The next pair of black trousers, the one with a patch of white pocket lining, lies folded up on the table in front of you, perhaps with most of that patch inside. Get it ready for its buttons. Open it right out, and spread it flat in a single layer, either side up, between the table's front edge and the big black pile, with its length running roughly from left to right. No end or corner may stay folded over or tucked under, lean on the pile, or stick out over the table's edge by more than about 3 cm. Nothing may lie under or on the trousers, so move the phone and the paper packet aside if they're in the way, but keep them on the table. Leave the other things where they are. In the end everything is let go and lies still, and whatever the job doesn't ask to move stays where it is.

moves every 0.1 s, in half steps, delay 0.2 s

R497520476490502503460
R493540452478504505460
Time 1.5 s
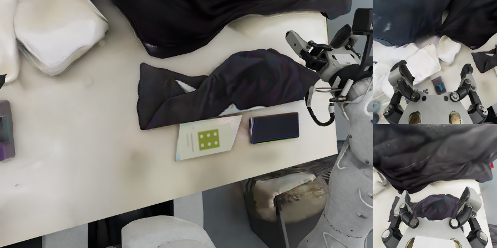C611 R608617296487559580599502514121e624612173 L464611271524555580596498472120e468600149

R492548442474506506460
R493544444474506506460
R491546444474504506468
R491546444476504505482e513494479
R490546442474504506494e519492479
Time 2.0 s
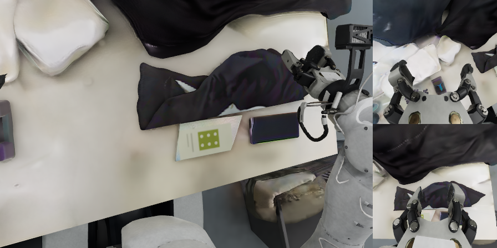C611 R608627284488573567599508509057e623612168 L464611271524555580596498472120e468600149

R490548440474504506500
R491546444476504505500
R490548442474504506500e519492483
R490548442474506506500e529490486
R494548442474504504500
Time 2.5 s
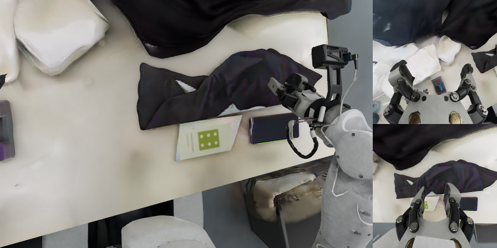C611 R605639270486586550599515502046e625611163 L464611271524555580596498472120e468600149

R492550440472504506500
R492550440472506506500e529488490
R490548442474506506500e542484491
R494548440474502504500
R494550440474504506500
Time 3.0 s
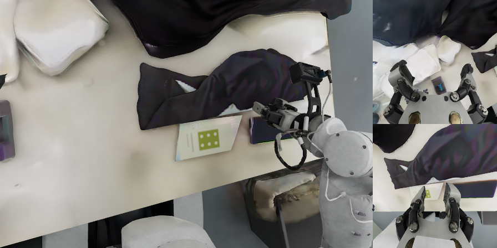C611 R603651256483594530598520492046e631608160 L464611271524555580596498472120e468600149

R495546444476504503500
R496530462484502503500e545482507
R498524470486500501500e541482510
R502524472486502501500
R496522474488502503500
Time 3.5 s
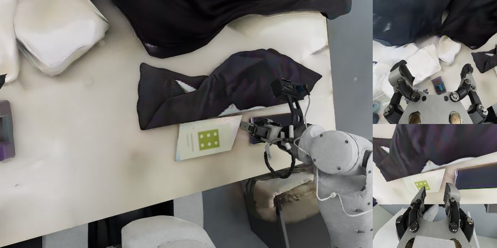C611 R602661243480597512597522486046e640605160 L464611271524555580596498472120e468600149

R497518478490502503500e531486510
R497516480492502502500e539480514
R505512488494500498500
R501510488
R499510490494500500500e525486514
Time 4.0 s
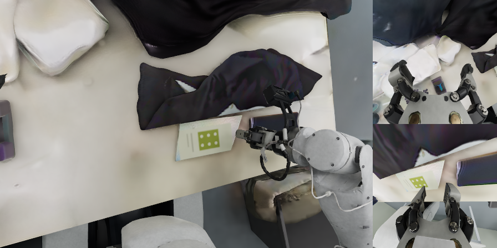C611 R601666237478598504596522482046e646601162 L464611271524555580596498472120e468600149

R497512488494502500500e533482518
R503510492496500498500
R500506492
hold
Re513492509
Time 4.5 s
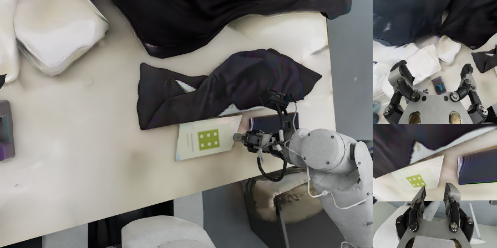C611 R601668235478598500596521481046e650599164 L464611271524555580596498472120e468600149

Re513492509
R504500502
hold
hold
hold
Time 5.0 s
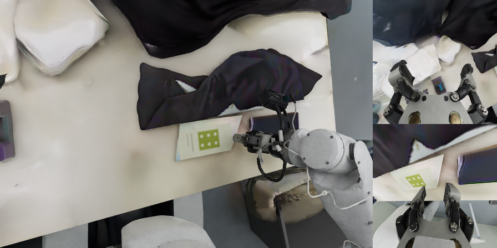C611 R601669235478598500596521481046e651598164 L464611271524555580596498472120e468600149

hold
hold
hold
hold
R493510510500504502515
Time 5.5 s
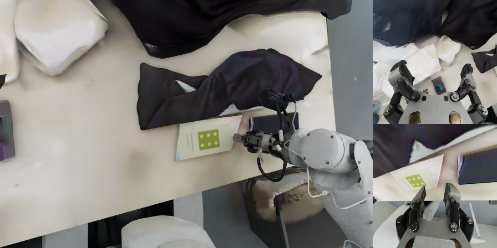C611 R601669235478598500596521481046e651598165 L464611271524555580596498472120e468600149

R485518519500508504515
R485516517500506504510
R489514511500504502500e503502516
R491516509e507498516
R496516506500502500500
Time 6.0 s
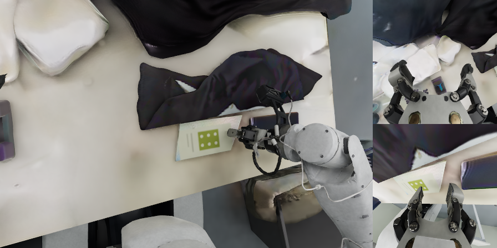C611 R599672237476597501594523477060e649600166 L464611271524555580596498472120e468600149

R496510504
R496510500
R496512500
R496514498
R498512500e504498508
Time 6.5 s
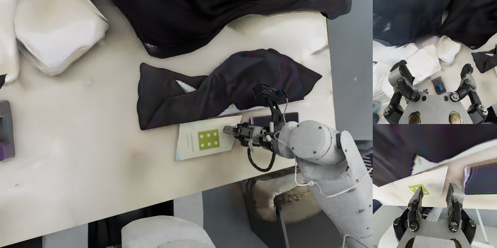C611 R598675239476597501594523475060e649601168 L464611271524555580596498472120e468600149

R498506500e506496508
hold
hold
hold
hold
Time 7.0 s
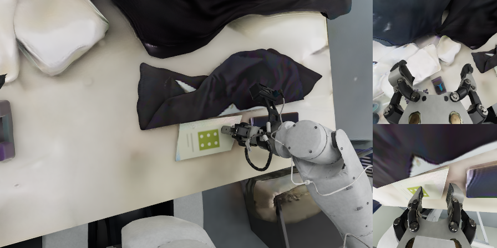C611 R598677239476597501594524475060e649601169 L464611271524555580596498472120e468600149

R486500497
R474500496
R447498489
R429498486498496500500
R447498489
R449498493
R441500492500496500500
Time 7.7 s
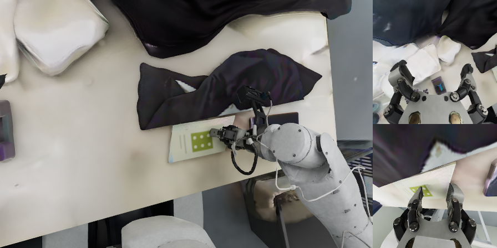C611 R588677237477597500594523476060e646603170 L464611271524555580596498472120e468600149

R443500487498494502500
R445498491
R437500490500498502500e458520505
R443498487e462518500
R445500487498496502500
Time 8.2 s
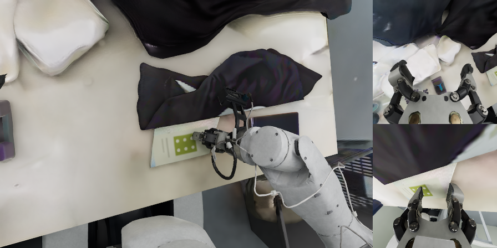C611 R575677235477597500595522478060e640607174 L464611271524555580596498472120e468600149

R437502486
R445498489
R445500487498494500500
R435500488498494500500e444516501
R443498487e447514491
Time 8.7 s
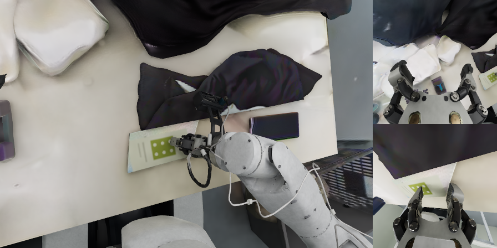C611 R562677232476597498595524480060e632610175 L464611271524555580596498472120e468600149

R445498483496492502500
R439502484496486500500
R445498487496488502500
R447498487496488500500e452506507
R439500486496486500500e440506508
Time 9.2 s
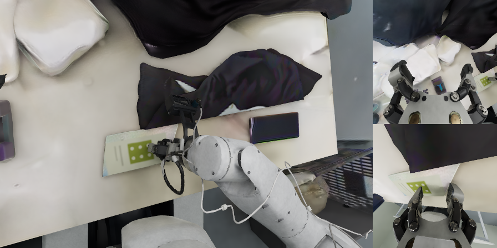C611 R547677229476597494596523487060e620613178 L464611271524555580596498472120e468600149

R443498485496490502500
R451500489496490500500
R449500489496488500500
R447498487496488502500e450500505
R471498492498492500500e463500492
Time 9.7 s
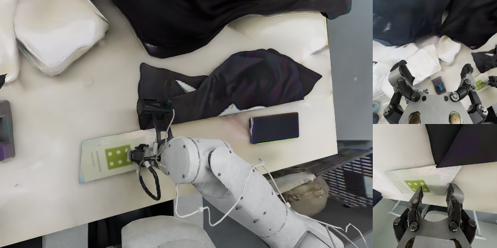C611 R534677226477597489597523496060e610614181 L464611271524555580596498472120e468600149

R475500491496496500500
R475502491496496500500
R474498494498494502500
R478498493498494502500
R482500495
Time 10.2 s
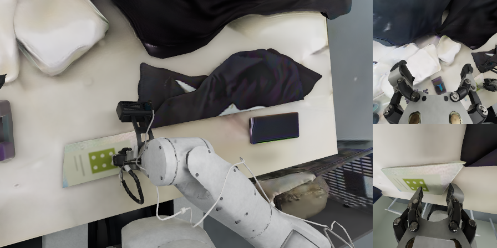C611 R526677224477596485597523501060e602614183 L464611271524555580596498472120e468600149

R484500497500496500500
R484498495
R484498495498496500500
R486498497
R492498498
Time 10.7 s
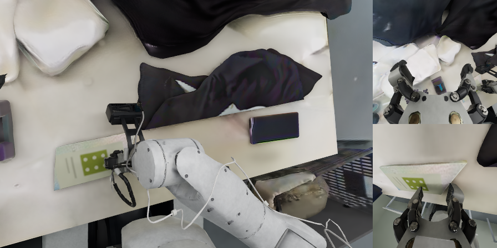C611 R522677223478596484597523504060e599613184 L464611271524555580596498472120e468600149

R496500498
hold
hold
hold
hold
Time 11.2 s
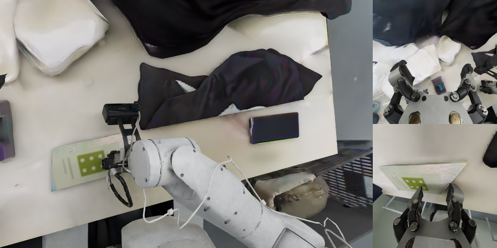C611 R521677223478596483597523505060e599613186 L464611271524555580596498472120e468600149

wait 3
R528468504500488504532
R559436510500476508532
R586446535510472501521
R576462525508474502505
R557476513504480502500
R561486514506478500500
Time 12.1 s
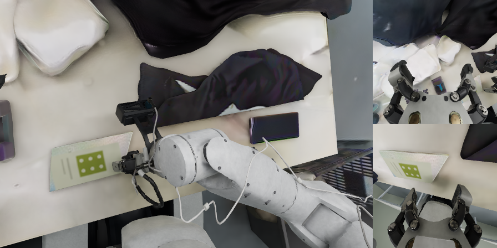C611 R531667224476595479594528519092e616610201 L464611271524555580596498472120e468600149

R569492512508472498500
R563496512508476498500
R561496512506476498500
R567498510506474498500e560458528
R565498514506476498500e560456530
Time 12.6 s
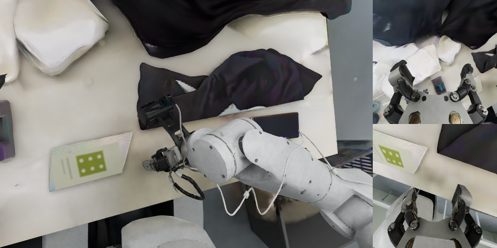C611 R546664226481596479588527540092e631603208 L464611271524555580596498472120e468600149

R569498516508474498500
R571498514508474498500
R567500510506478498500
R565500510506476498500e551450515
R571500512508472498500e555442517
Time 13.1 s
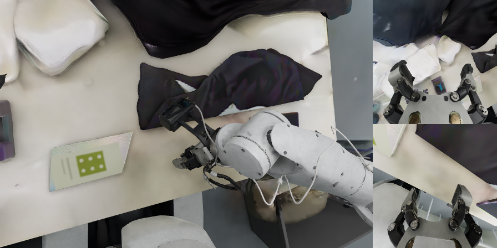C611 R562664229487597480576523561092e644595211 L464611271524555580596498472120e468600149

R569498516508476498500
R567498512506476498500
R569498510508474498500
R565498510508478498500e540452498
R565498510506476498500e540450498
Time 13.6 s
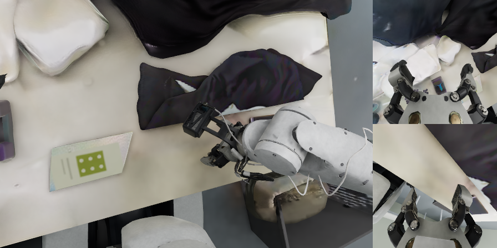C611 R578664231492598483559519578092e656584211 L464611271524555580596498472120e468600149

R573498514506472498500
R567498512506478498500
R567498510506478498500
R569498510508472498500
R565500510506476498500
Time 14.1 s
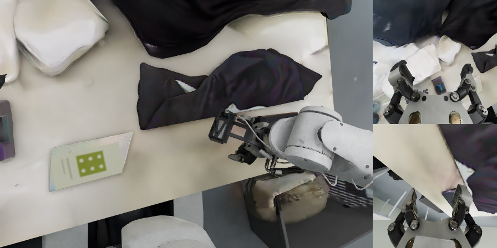C611 R595664234496599487540514591092e665574208 L464611271524555580596498472120e468600149

R565498508506478498500
R571498512508474498500
R565500508506478498500
R563504508506478498500
R567506510506474498500
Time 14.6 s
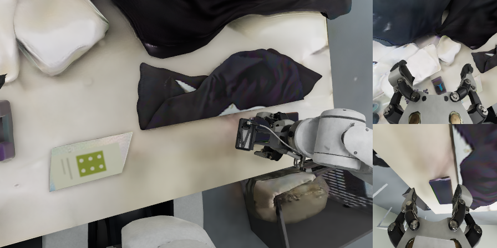C611 R611664236500600492517508598092e672566201 L464611271524555580596498472120e468600149

R561506508504480498500
R549510507504488498500
R540514506504490500500
R538514502502490500500
R532512498500492498500
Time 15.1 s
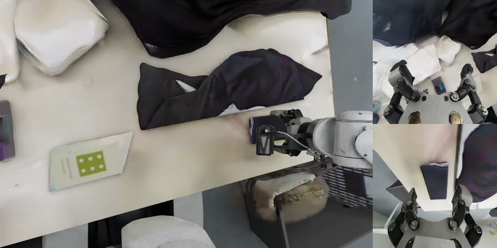C611 R624666239501600497499503600092e675561195 L464611271524555580596498472120e468600149

R526510498
R520510499502496500500
R518508499
R516508495500496498500
R516506499
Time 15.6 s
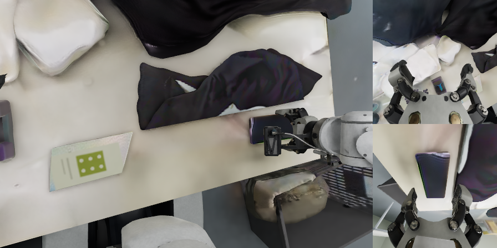C611 R630668239501600499493501600092e676559193 L464611271524555580596498472120e468600149

R516506499500496500500
R514506499
R508504496
R504502496
R502500496
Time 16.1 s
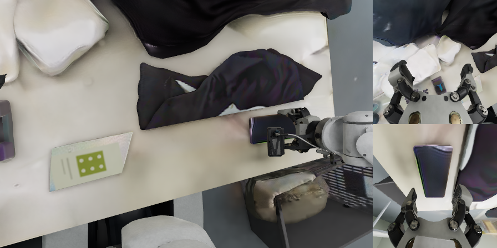C611 R633669240501600500490500599092e677559192 L464611271524555580596498472120e468600149

R502500496
hold
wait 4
R502514498
R504526498
R502522496
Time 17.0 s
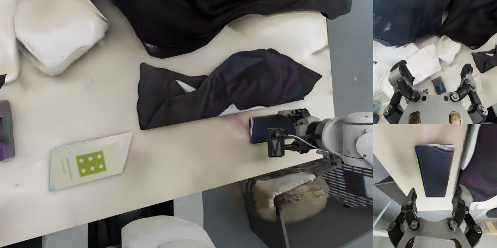C611 R634670239501600499490501599092e677559192 L464611271524555580596498472120e468600149

R500518498
R500520502
R500520500
R500512500
R500510500
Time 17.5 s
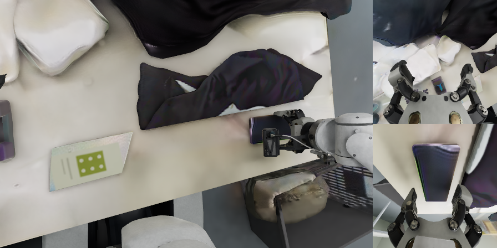C611 R634675238502600499490501599092e676561193 L464611271524555580596498472120e468600149

R500512502
R500516502
R498516502
R500510502
R500504502
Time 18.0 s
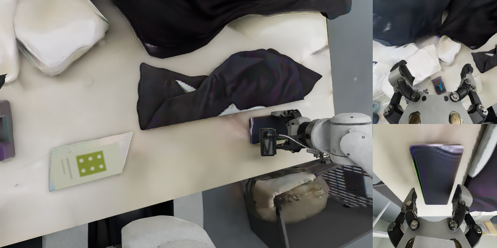C611 R634678238501600499490501599092e675562194 L464611271524555580596498472120e468600149

hold
hold
hold
R500500498500498500488
R500500494500496500488
R501500488500480500492
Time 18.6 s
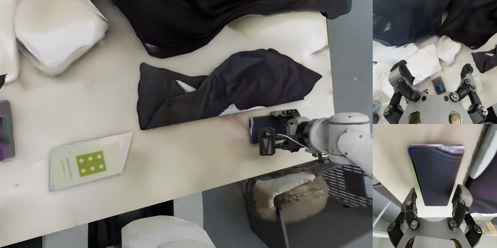C611 R634679238501600499490501599092e675563194 L464611271524555580596498472120e468600149

R501500484500466500500
R503500482498462500500
R503498486498462500500
R507498488500464498500
R507498488500464500500
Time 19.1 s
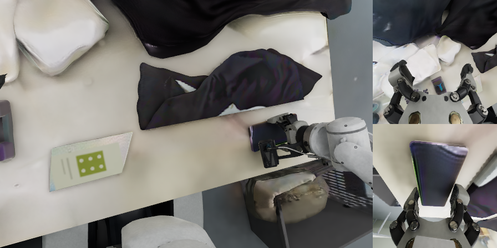C611 R635679235502600500466501594081e676562193 L464611271524555580596498472120e468600149

R507498488500462500500
R509498487500462500500
R509498489498462500500
R511498491498464498500
R512498495500464498500
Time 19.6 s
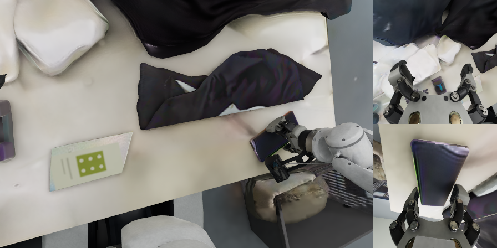C611 R637679232501600501435500576081e677559192 L464611271524555580596498472120e468600149

R514498493500462500500
R514498495500462500500
R516498497500464500500
R514500499500464500500
R518500499500464498500
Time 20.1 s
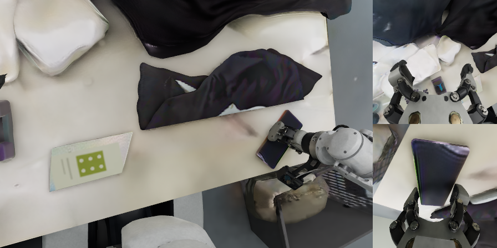C611 R640679230502600501413501548081e677557191 L464611271524555580596498472120e468600149

R522500499500464498500
R524500499500464500500
R532500502500464500500
R540498504500464498500
R559498508500464498500
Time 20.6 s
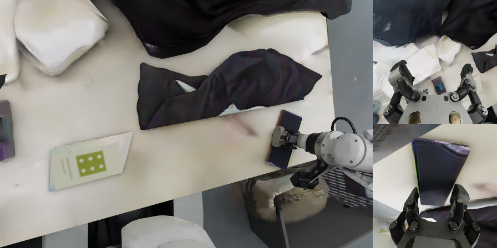C611 R644679230501600501402500519081e678555190 L464611271524555580596498472120e468600149

R571498512500464498500
R559496516502474498500e496456540
R500500500500500500500
R500500500500500500500
R492506497
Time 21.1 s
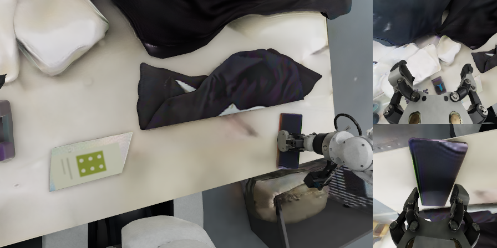C611 R649679229498600500400498496081e678552191 L464611271524555580596498472120e468600149

R492502500
R492500500
R494500500
R494500500
R494500500
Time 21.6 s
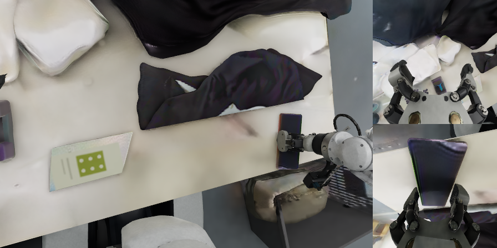C611 R648679229499600500400499496081e678553190 L464611271524555580596498472120e468600149

R498496500502498498500
R500494500504498496500
R512494507
R523496511
R541498514
R555498515
R561498516
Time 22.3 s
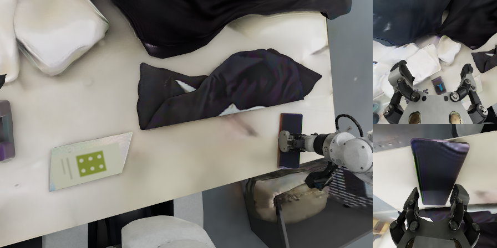C611 R651679229500600501400500495081e678551191 L464611271524555580596498472120e468600149

R561498516
R561498516
R561498516
R539498512
R535498510
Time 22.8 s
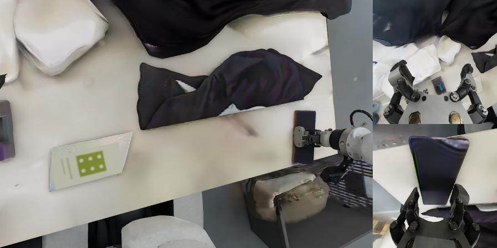C611 R664679232500600501400500495081e679549190 L464611271524555580596498472120e468600149

R535498510e499490514
R539498512e497488516
R525496510
R519496509
R518498507
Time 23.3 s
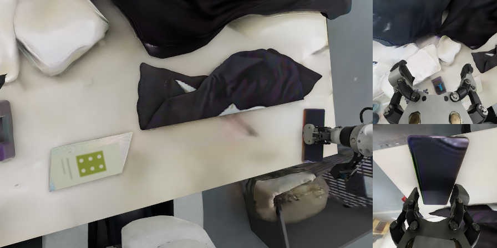C611 R672679234500600501400500495081e678548192 L464611271524555580596498472120e468600149

R520498507e495488520
R518500507e496486526
R521496509
R519498509
R516498505
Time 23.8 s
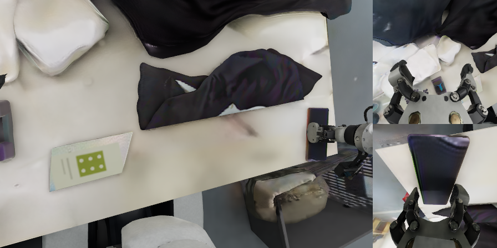C611 R676679235500600501400500495081e678546195 L464611271524555580596498472120e468600149

R510500503e494486526
R506500502e494486526
R506496504
R502498504
R500498504
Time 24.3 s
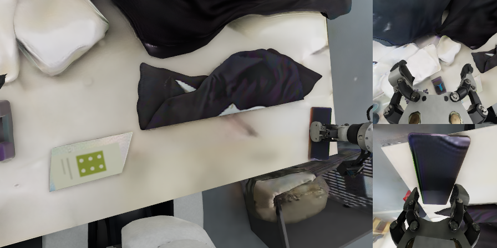C611 R679679235500600501400500495081e677544199 L464611271524555580596498472120e468600149

hold
hold
hold
hold
hold
